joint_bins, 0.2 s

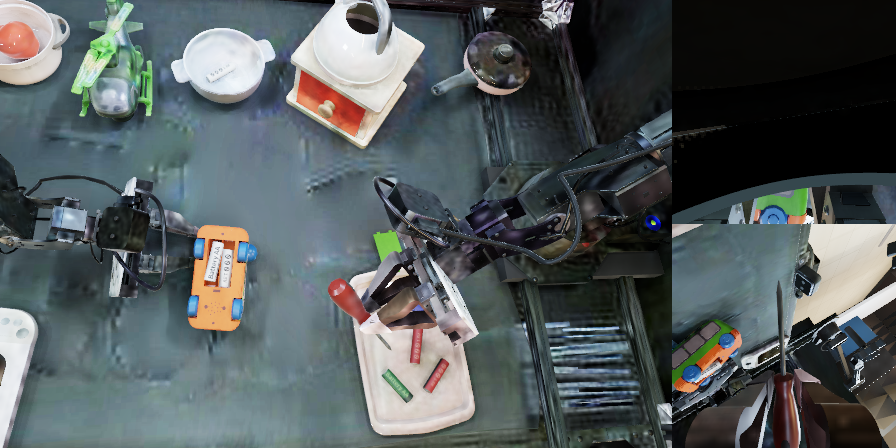R joints 25 -21 53 44 -1 -5, -165 -130 176, -36 77 -52, -85 -4 53, 15. L joints -7 25 58 -7 -59 11, -36 59 14, -4 -91 -41, 98 -12 16, 22. Camera -253 3 713, 33 -18 -92, -7 -98 17

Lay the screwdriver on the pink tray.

125 126 129 122 137 143 0 128 128 128 128 128 128 0
